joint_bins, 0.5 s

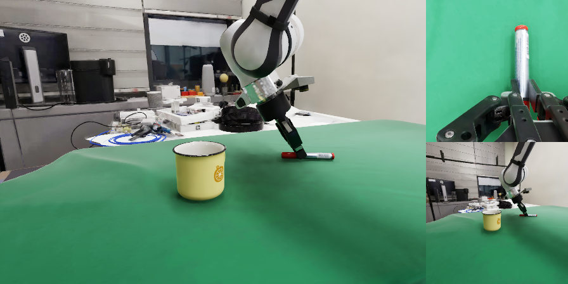R joints 14 46 -3 -97 -25 121 -37, 587 23 19, -21 -47 -85, -91 40 0, 16. Camera 81 430 209, 92 -31 -25, -33 -94 -2

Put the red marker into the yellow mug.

97 68 161 79 172 157 74 0
